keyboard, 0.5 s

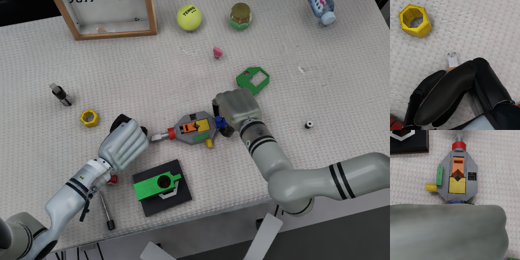R 65 756 276, -47 87 -14, -29 0 96, 28, tips -16 97 109, -33 122 134, -29 87 77, -41 86 60, -60 81 54. L -169 752 249, -21 89 40, 87 -1 48, 25, tips 16 94 111, 41 115 137, 36 84 80, 49 85 63, 64 81 53. Camera 770, 0 95 32, 100 0 0

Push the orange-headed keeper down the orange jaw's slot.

R> x28 L> a1 f9 w2 x25 thumb -1 1 -3 index -1 -5 -2
